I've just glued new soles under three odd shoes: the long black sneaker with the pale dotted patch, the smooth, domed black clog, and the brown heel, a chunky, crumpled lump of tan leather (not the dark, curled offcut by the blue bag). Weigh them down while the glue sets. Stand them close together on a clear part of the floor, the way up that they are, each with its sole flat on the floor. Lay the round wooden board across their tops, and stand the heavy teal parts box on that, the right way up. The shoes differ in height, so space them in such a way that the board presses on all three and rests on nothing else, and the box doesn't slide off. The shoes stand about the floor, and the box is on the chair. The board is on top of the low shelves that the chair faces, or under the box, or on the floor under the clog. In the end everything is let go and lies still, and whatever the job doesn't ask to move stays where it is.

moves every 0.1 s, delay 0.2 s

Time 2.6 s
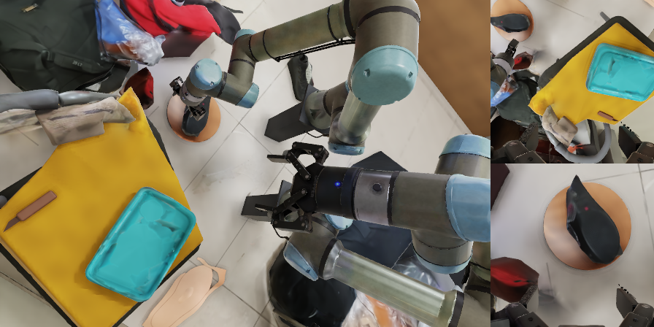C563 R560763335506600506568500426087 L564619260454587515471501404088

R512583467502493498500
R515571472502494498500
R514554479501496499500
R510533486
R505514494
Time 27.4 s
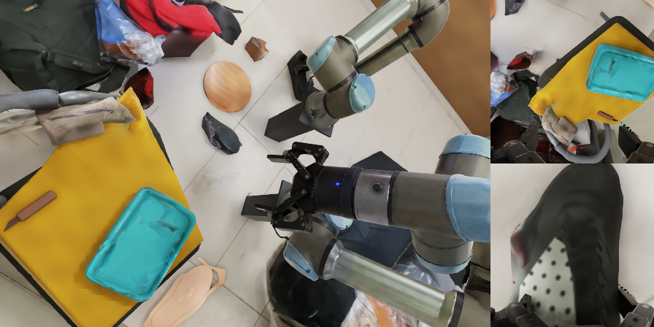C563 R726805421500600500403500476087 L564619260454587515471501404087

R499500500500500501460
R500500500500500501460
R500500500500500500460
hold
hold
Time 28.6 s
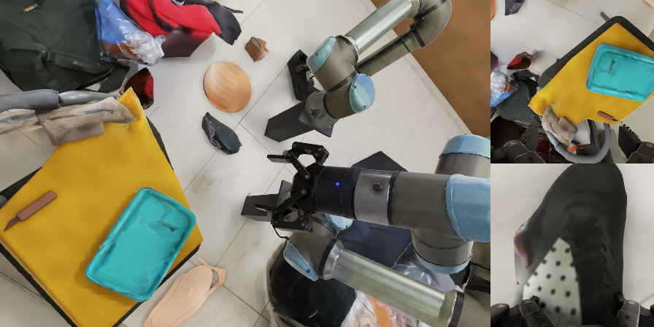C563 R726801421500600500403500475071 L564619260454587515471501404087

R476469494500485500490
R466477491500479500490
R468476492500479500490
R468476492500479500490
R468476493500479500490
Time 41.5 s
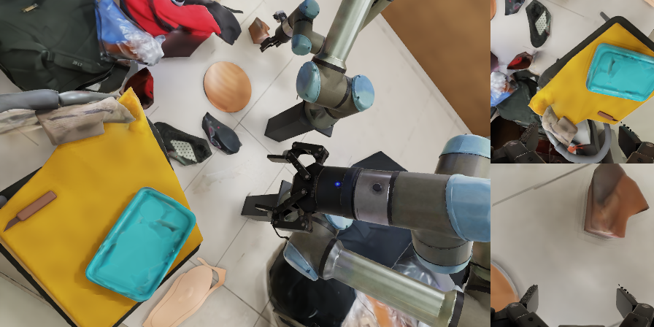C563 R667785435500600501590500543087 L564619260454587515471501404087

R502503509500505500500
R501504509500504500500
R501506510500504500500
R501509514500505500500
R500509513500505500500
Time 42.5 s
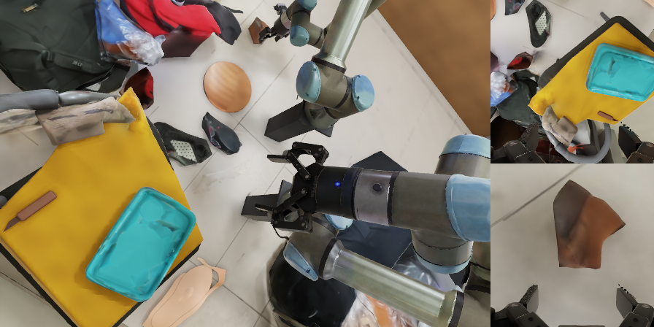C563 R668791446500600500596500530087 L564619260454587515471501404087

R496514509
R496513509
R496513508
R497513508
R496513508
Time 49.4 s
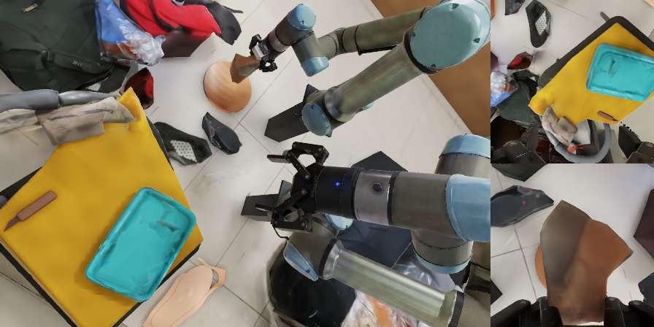C563 R619741384498600501441498581042 L564619260454587515471501404087

R445550488500496501490
R444559478500495500490
R447566469500496501490
R454570461500496501490
R463571457500496501490
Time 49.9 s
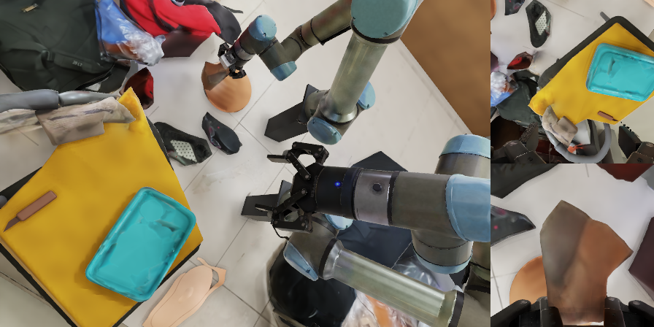C563 R595763377497600501436497577042 L564619260454587515471501404087

R473567456500496500490
R482559459500497500490
R490546466
R495529478500499500490
R499513491
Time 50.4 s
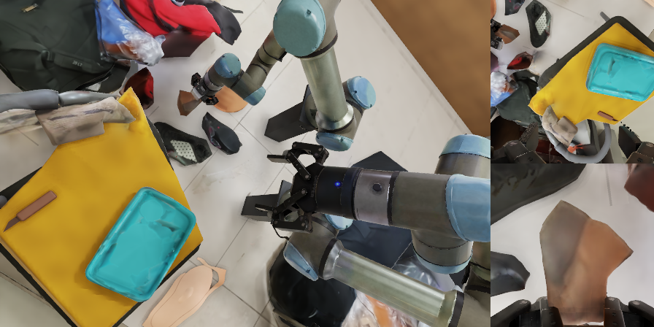C563 R583793358496600501432496573042 L564619260454587515471501404087

R500503499
hold
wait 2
R500506500
R500512500
R500517500
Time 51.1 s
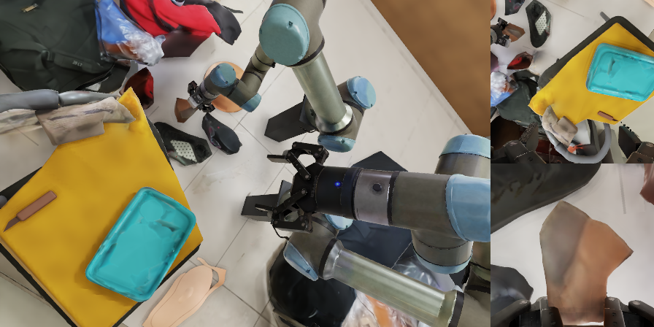C563 R582795356496600501432496573042 L564619260454587515471501404087

R500511500
R500507500
R500504500
R500505500
R500504500
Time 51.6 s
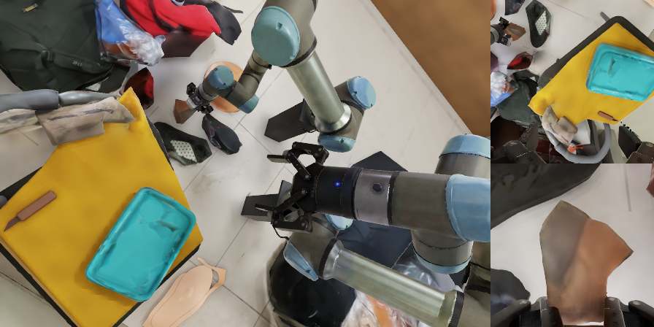C563 R582800356496600501432496573042 L564619260454587515471501404087

R500502500500500500524
R500501500500500500524
R500500500500500500524
R500500500500500500520
R500500500500500500506
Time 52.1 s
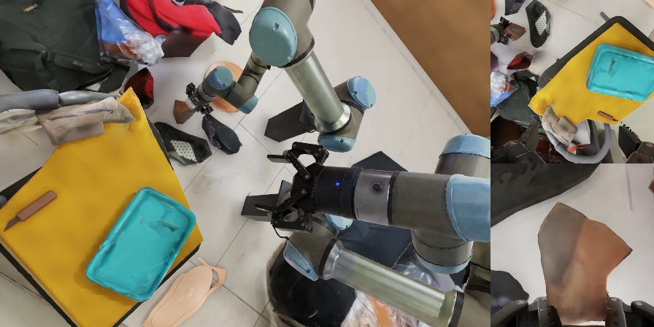C563 R582801356496600501432496573062 L564619260454587515471501404087

hold
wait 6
R500490500
R500480500
R501465500500500500522
R500459500500500500522
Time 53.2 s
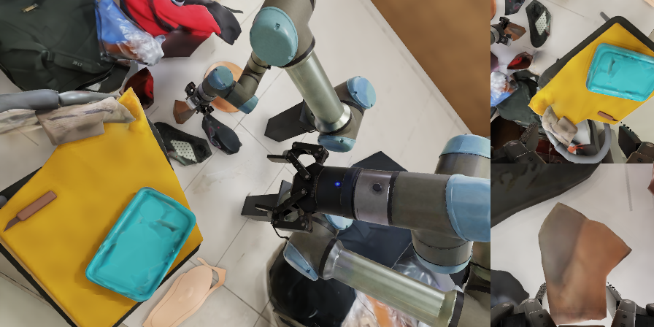C563 R582796356496600501432496573066 L564619260454587515471501404087

R514460505499502502521
R528466511497504504509
R540471515495506505500
R538471515495506506500
R538471515496506506500
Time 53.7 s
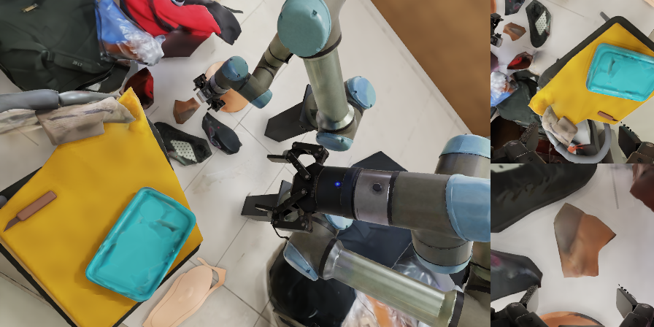C563 R591782359492600498435496576087 L564619260454587515471501404087

R538471514496505506500
R538471515496505505500
R538471515496506505500
R524481510497504503500
R510491504
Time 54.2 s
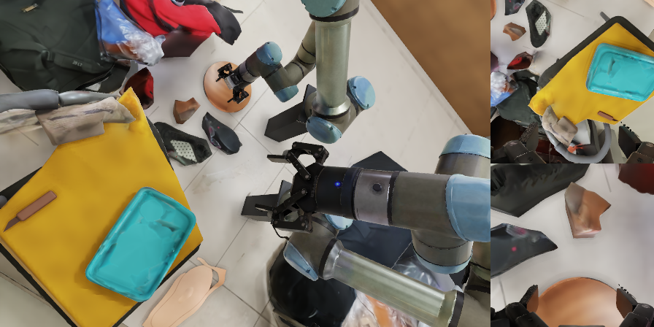C563 R608769366483598493442496581087 L564619260454587515471501404087

hold
hold
R501502503
R505507511
R512514524499502500500
R519521536498503500500
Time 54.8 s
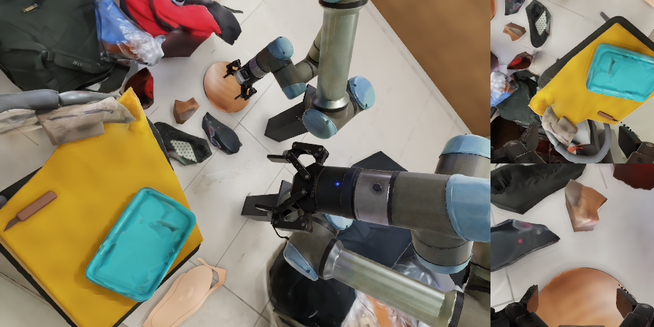C563 R611767368482598492443497582087 L564619260454587515471501404087

R527527544496504500500
R535533547496503500500
R543537547495504501500
R549539544495504502500
R553540539495505504500
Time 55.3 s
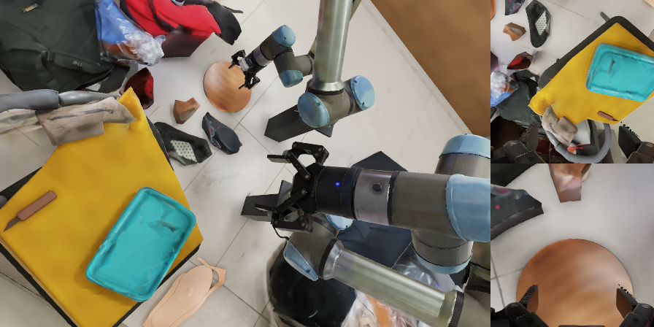C563 R624780388481597488448501585087 L564619260454587515471501404087

R554540531496505505500
R552539523497505506500
R548535517498505506500
R542531511499504506500
R534526506499504506500
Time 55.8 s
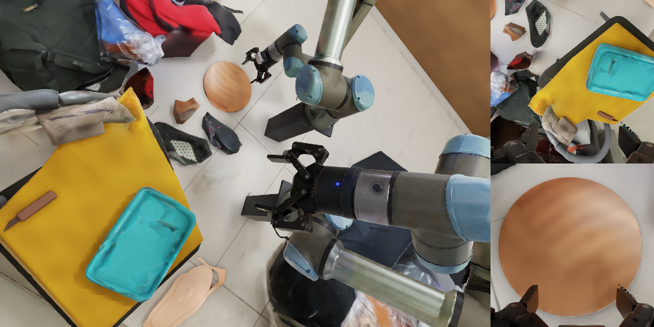C563 R647797402473595484454502589087 L564619260454587515471501404087

R525520502500503505500
R515512501500502503500
R507505500
R502501500
hold
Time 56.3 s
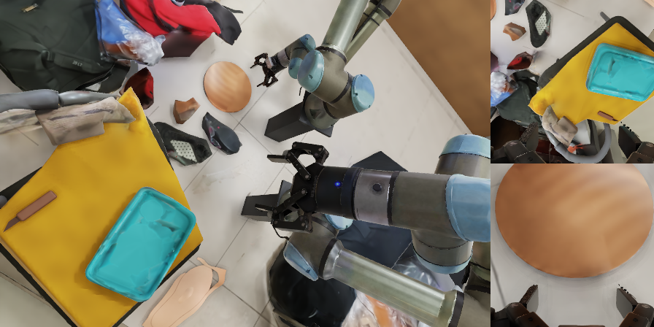C563 R658805404466593485458499591087 L564619260454587515471501404087

hold
hold
L497504505501500499500
L489515520502499497500
L478533542504497493500
L471554564505495490500
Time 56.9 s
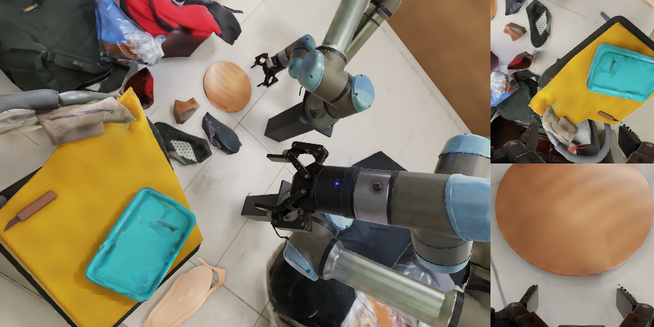C563 R658805403466593485458500591087 L563621262455588516471503404087

L470573580507493486500
L476591591507492484500
L486606595506491482500
L501618594504490481500
L516626587503489480500
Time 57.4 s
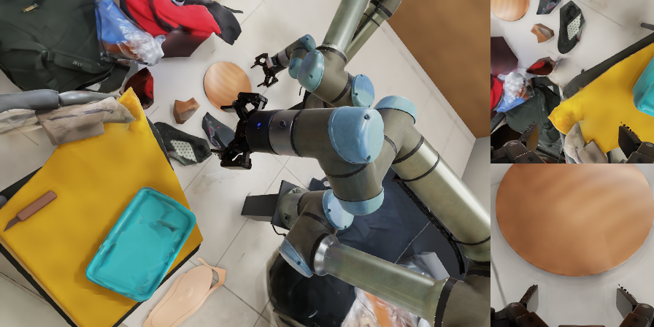C563 R658805403466593485458500591087 L551654297472594521484517403087

L530627575501488480500
L541623561500488481500
L547613545498488482500
L550600531497489484500
L546581518496491487500
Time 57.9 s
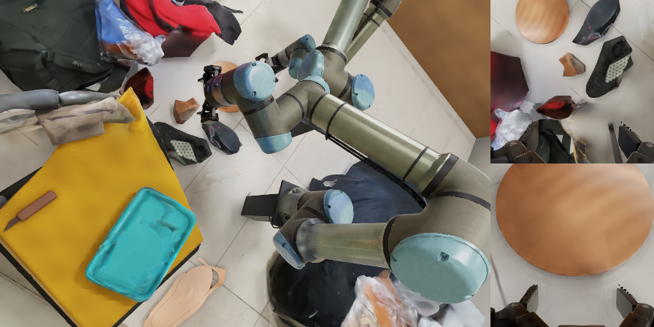C563 R658805403466593485458500591087 L564710330497598520508520402087

L538560510496493491500
L523537504498496494500
L511517501499498497500
L503504500
hold
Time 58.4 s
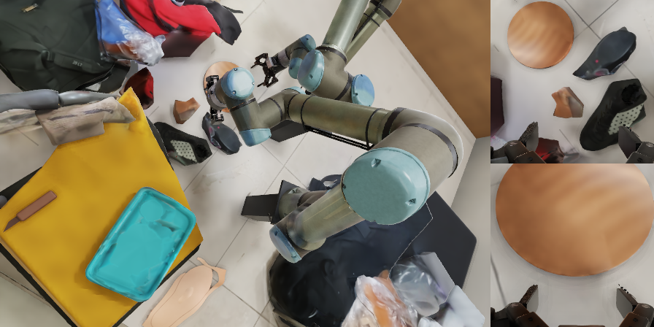C563 R658805403466593485458500591087 L578735335509598516520514403087

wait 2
L500503504
L500512516500499499500
L501526532499498497500
L503542547499497495500
L507557556498497493500
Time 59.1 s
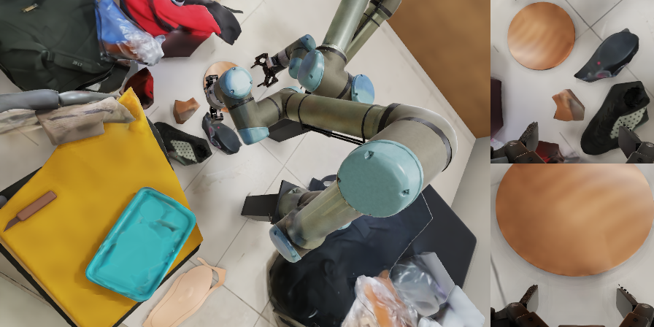C563 R658805403466593485458500591087 L578739340511598516521514403087

L512571560498496492500
L518582559497495492500
L523589553497495492500
L527591544497496492500
L528588534497496492500
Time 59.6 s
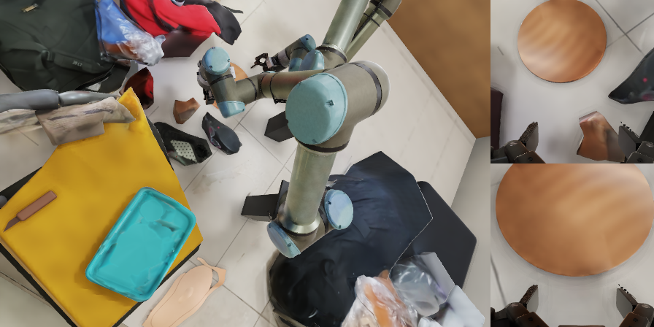C563 R658805403466593485458500591087 L585775368522597513529506405087

L527578524497496494500
L523562515497497496500
L516540508498499497500
L507518503
L502505501
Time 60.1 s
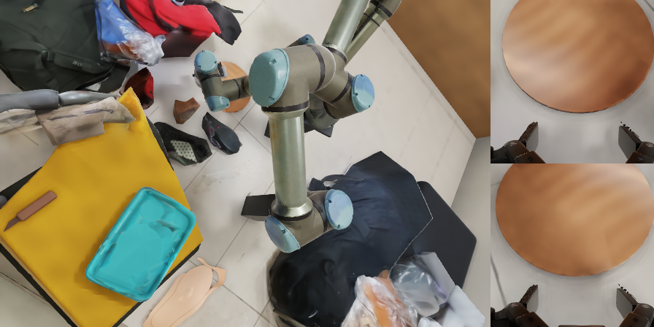C563 R658805403466593485458500591087 L595803377529595511534500406087

hold
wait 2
R499503498500501499500 L501504499
R498505497500502499500 L501507499
R497506495501503498500 L502508500
R497505496501503498500 L502507501
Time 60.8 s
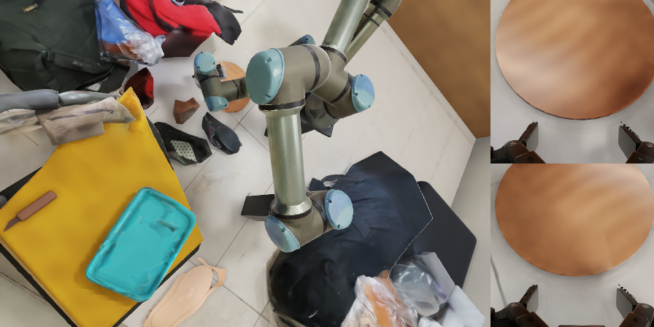C563 R658806402467593485459500591087 L595805377529595510534500406087

R497505496 L502506501
R498504497500502499500 L501506501
R498504497 L501505500
R498504497501502498500 L501505500
R498503497 L502504500
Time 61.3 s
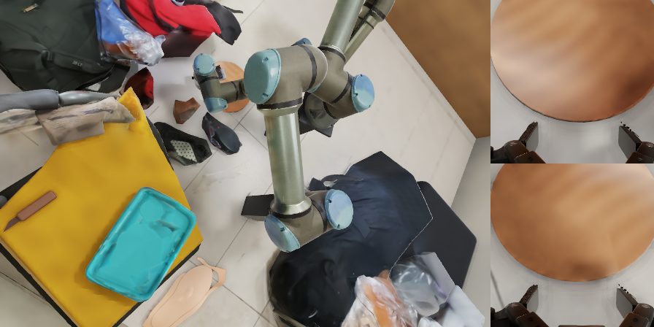C563 R657808401468594487462500593087 L596807377529595510534500406087

R499503498 L502504501
R499502498500501500500 L501504501
R499503498 L501504501
R499502499501502499500 L501503500
R499502499 L501503500
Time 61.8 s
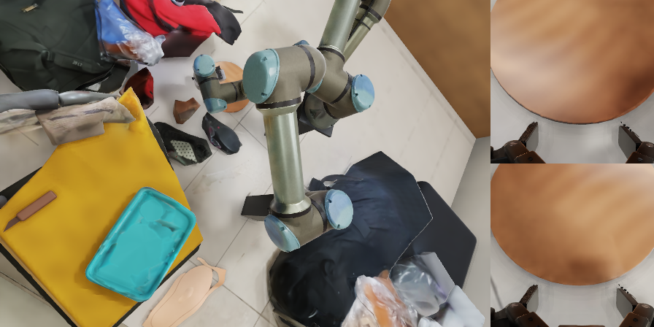C563 R656809400469594488464500593087 L596809377529595510534500406087

R499502498 L501503500
R499502498500500499500 L501503500
R499502498 L501503500
L500502501
R499502500 L500503501
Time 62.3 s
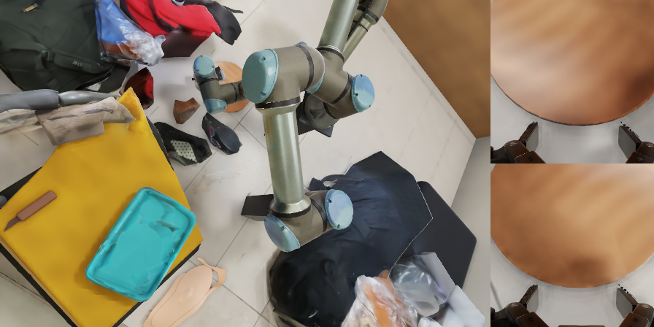C563 R656810399471595489465500594087 L597810377529595510534500406087

R500503501 L500502501
R500503501 L501504499
R500503500 L501503500
L501503500
hold
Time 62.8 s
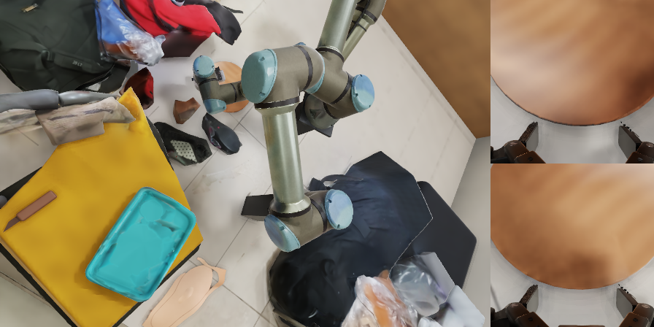C563 R656811399471595489465500594087 L597811377529595510534500406087

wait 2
R500501501
R500502501 L500502500
R500503500 L500503500
R499502499 L500502500
R499502499 L500502500
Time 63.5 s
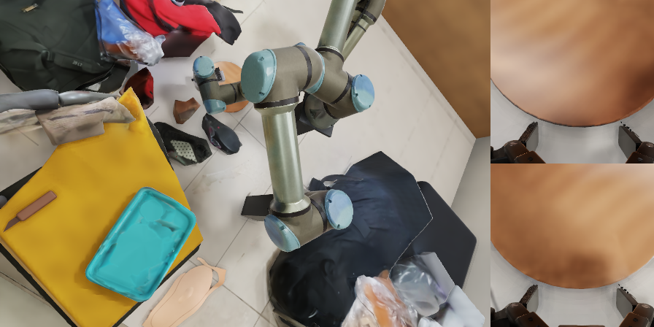C563 R656812399471595490465500594087 L597812377529595510534500406087

R500502500 L500502500
R500503500 L500503500
R500502500
R500502500 L500502500
R500502500 L500502500
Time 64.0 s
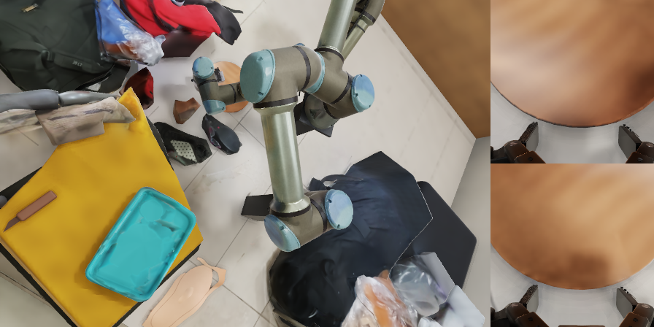C563 R656813399471595490465500594087 L597813377529595511534500406088

R500500500 L500500500
L500500500
L500499499
R500498500 L500498499
R500497500 L500497499
R500497500 L500497500
R499497499 L500496500
R498496499 L501495501
R497496499 L502496501
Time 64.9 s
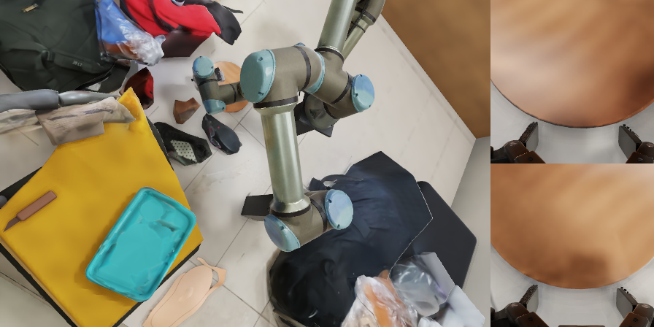C563 R656812399471595489465500594087 L597812377530595510534500406088

R497498500 L503498501
R497499499 L502499500
hold
R498500499 L501499501
R497500499 L502499501
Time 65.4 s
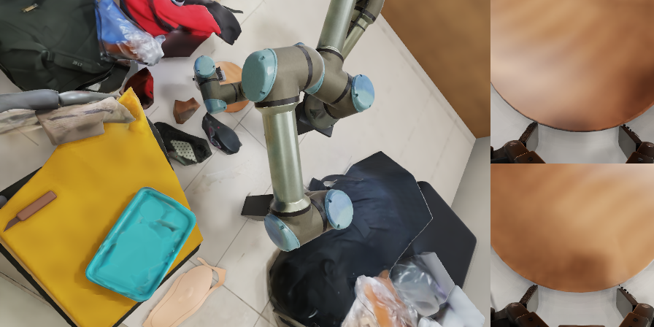C563 R655812399471595490465500594087 L598812378530595510534500406088

R497500499 L503499501
R498500499 L501499501
R498500499 L501499501
R497500499 L502499501
R497500499 L502499501
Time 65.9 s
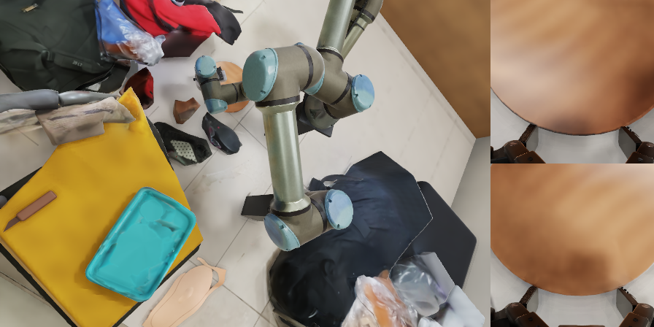C563 R654812399471595490465500594087 L599812378530595510534500406088

R498500499 L502499501
R498500499 L501499501
hold
hold
hold
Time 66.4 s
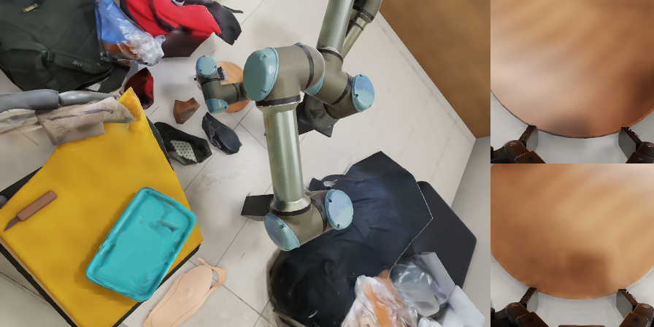C563 R653812398471595490465500594087 L600812378530595510534500406088

hold
R499501499
R500502499
R500502499 L500500501
R499501499 L501501501
L502501501
R498500499 L502501501
R497500498 L503501501
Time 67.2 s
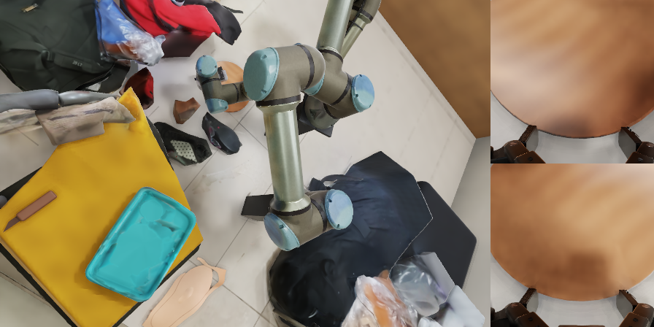C563 R653812398471595490465500594087 L600811378529595510534500406088

R497500498 L503501501
R497500498 L503501501
R498500498 L503500500
R498500498 L503500500
R498500498 L503501500
R498500498 L503501501
R498500498 L503501501
R498500498 L503501501
R497500498 L503501501
R497500497 L504501501500502500500
R497497498 L504498500
R497495498 L504496500500501499500
R496490498499499503500 L504491499500499499500
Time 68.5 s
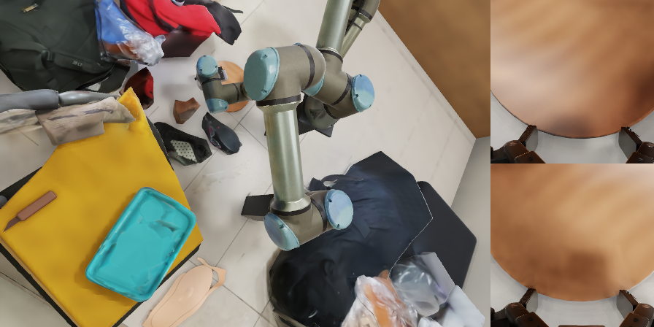C563 R653812398472595490465499594088 L599811379528595510533500406088

R496487498498498504500 L504488498
R494483499498497506500 L503483496501498499500
R493481499498497506500 L503481495501497500500
R494487499499498505500 L503486496
R495493498499499503500 L503494498
